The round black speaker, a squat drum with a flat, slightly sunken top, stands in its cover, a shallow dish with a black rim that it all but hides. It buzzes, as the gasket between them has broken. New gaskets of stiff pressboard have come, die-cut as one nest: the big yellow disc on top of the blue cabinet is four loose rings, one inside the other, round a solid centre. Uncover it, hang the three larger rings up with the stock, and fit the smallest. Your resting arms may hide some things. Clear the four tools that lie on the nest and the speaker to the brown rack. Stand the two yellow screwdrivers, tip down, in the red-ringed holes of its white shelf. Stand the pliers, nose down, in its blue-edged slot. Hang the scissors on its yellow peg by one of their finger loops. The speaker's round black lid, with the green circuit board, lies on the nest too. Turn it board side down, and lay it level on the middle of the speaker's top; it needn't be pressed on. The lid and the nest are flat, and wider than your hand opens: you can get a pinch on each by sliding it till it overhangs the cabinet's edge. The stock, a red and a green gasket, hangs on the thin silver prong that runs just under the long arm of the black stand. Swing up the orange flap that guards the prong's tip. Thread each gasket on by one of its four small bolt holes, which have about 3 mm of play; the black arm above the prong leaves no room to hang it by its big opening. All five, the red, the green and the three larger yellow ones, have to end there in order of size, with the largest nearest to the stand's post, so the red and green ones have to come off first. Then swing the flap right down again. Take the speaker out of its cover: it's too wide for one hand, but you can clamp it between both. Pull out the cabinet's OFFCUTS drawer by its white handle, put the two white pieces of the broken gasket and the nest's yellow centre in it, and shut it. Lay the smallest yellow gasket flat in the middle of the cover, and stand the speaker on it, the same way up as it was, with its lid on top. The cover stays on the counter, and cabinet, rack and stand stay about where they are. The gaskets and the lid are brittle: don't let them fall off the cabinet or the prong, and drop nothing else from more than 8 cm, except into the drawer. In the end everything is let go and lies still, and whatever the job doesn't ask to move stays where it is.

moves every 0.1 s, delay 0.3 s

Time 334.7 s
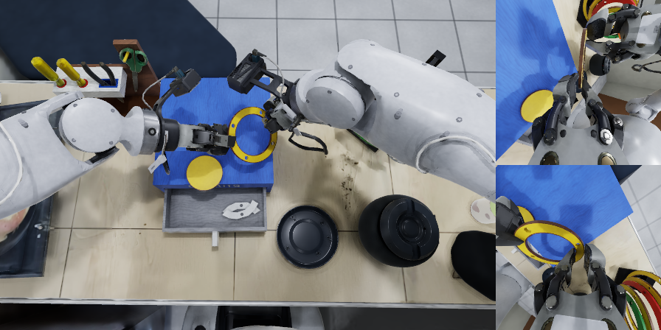C574 R508644315462590521558505582016e585567247 L490638300581557514558423475005e403563232

R502500500
hold
hold
hold
hold
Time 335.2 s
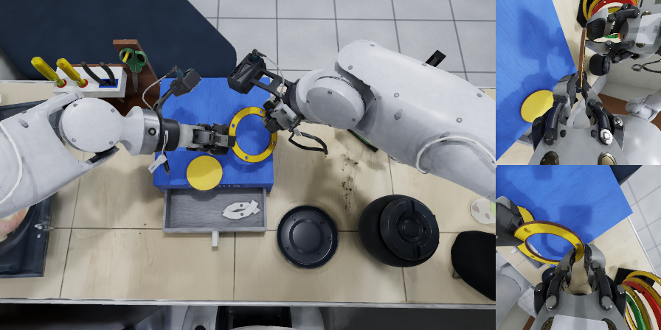C574 R508644315462590522557505582016e585567247 L491638300581557514558423475005e403563232

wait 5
L500500500500500500527
L500500500500500500527
L500500500500500500520
R498499500
R498499500
hold
hold
hold
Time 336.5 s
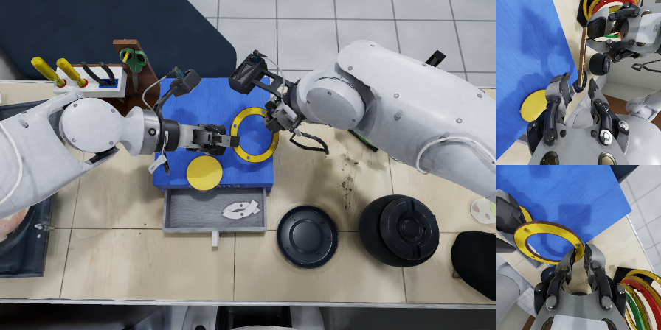C574 R508644315463590522558504582016e585567247 L490638300581557514558423475030e403563232

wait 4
L491495498
L483490495
R505503493500496498490 L480488495
R510507486500491496490 L481489495
R518512476500484492490 L485500495499498504540
R524514469499480490490 L489510494499496509540
R527516464499478489490 L491518490499495517540
R528518462500476488490 L490522488499494522539
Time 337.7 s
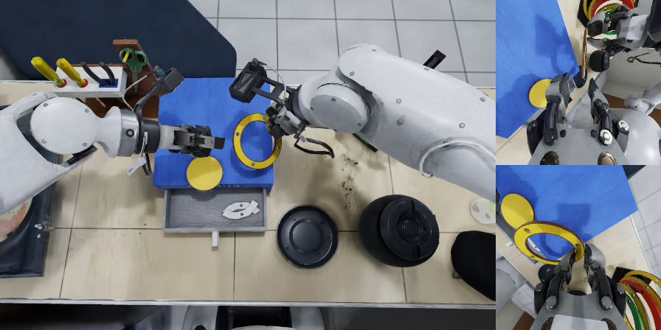C574 R510646311464591518549502587016e587566246 L483635298580558514559423475036e399562226

R526522460500475487490 L491521488498494526527
R524524460500475487490 L491521489497493528513
R519527460500475486490 L494517492496493529500
R515530461500475486490 L495516492496493529500e557473510
R510534461501475486490 L498511495496495526500
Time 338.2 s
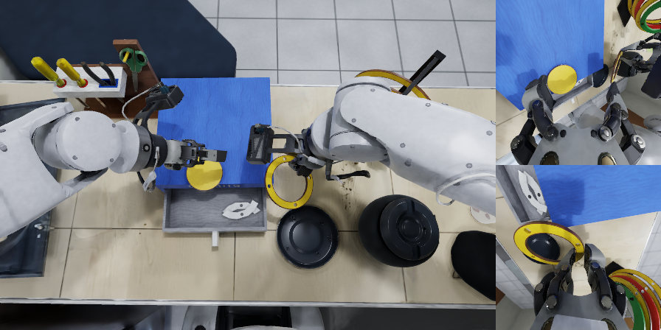C574 R523655293479598506508496600016e592564242 L476645293552583519585450487099e407553224

R507538460501475485490 L498509497496495523500
R503537463501477486490 L500505499498496516500
R500535468501480487490 L501505498498498512500
R499526476501485490490 L500502499499499506500
R500520481501489492490 L502501500
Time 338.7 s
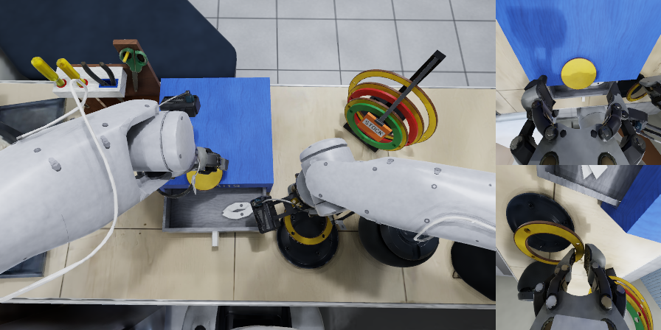C574 R529670275501600504464497593016e588564244 L473652290507599515600492502100e430542228

R500510491501494495490
R501504496500497498490
hold
hold
hold
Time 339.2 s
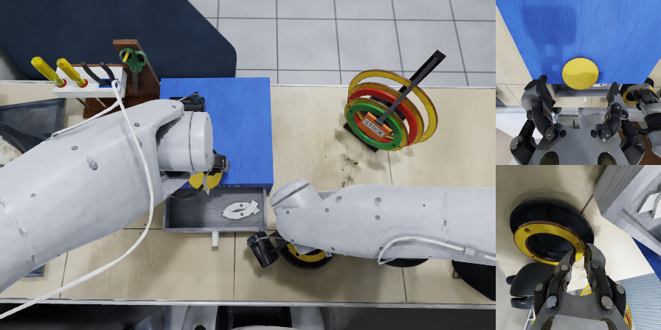C574 R528680266513599507446501584016e579566248 L473653290499599514600500503100e436542230

hold
R500507500502500501490 L500509499
R500513500504500503490 L501518499
R501515498502500502490 L501521497
R502513497 L500519498
R500508499500500500514 L500513499
R500503500500500500507 L499508498
